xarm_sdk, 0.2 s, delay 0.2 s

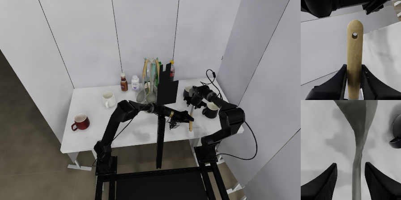R 260 -267 126, 33 4 -94, -38 -91 -18, 43. L 160 -234 103, -21 -90 -39, 29 32 -90, 21. Camera -544 105 1044, 69 -8 -71, -12 -99 0
right.set_servo_cartesian([259.8, -266.8, 125.7, -169.5, -16.6, -26.0])
right.set_gripper_position(365)
left.set_servo_cartesian([160.2, -233.8, 102.5, -113.2, 11.2, 162.1])
left.set_gripper_position(175)

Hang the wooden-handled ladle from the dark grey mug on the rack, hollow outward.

right.set_servo_cartesian([202.1, -281.9, 181.9, -168.4, -24.5, -20.0])
right.set_gripper_position(375)
left.set_servo_cartesian([164.9, -227.8, 113.4, -114.1, 14.0, 163.3])
left.set_gripper_position(0)
